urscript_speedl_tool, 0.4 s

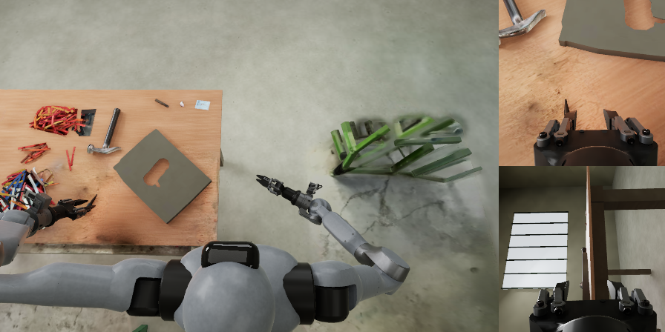R 20 1180 405, -87 0 49, 0 100 0, 55. L -662 1112 277, 25 87 44, 86 2 -52, 40. Camera 1190, -2 93 37, 100 2 0

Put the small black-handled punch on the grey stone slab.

speedl(in_tool([0.000, 0.000, 0.000, 0.00, 0.00, 0.00]), a=5) # right
rq_move(95) # right
speedl(in_tool([-0.121, -0.067, -0.034, 0.07, 0.20, -0.22]), a=5) # left
rq_move(141) # left
